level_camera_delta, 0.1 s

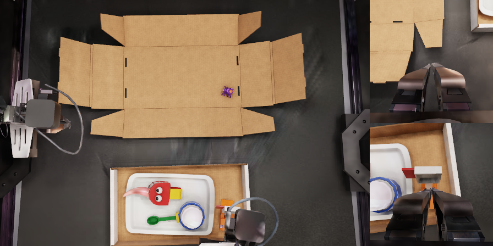R 104 641 -143, 5 90 44, 99 -1 -10, 0. L -265 632 74, 43 90 1, 1 0 -100, 0. Camera 717, 0 99 12, 100 0 0

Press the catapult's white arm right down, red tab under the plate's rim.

R498495500507499500500 L500500500500500500500
